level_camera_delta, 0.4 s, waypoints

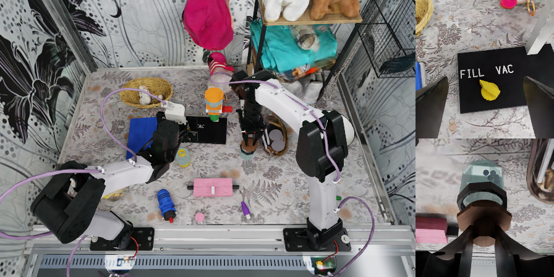R 122 759 427, 0 100 -3, 100 0 10, 22. L -108 724 488, 20 25 95, 98 -1 -20, 81. Camera 852, -3 86 50, 100 3 0

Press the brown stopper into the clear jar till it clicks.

R498505502501499500478 L500500500500500500501
